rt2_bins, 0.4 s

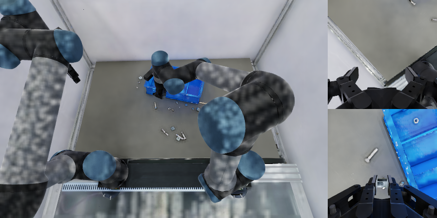R 405 51 118, 0 0 -100, 78 -62 0, 19. L 314 409 415, 1 -2 -100, -64 -77 1, 85. Camera -150 12 967, 48 3 -88, 0 -100 -4

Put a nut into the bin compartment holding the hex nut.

0 189 141 165 127 128 157 254 128 128 128 128 128 128 0
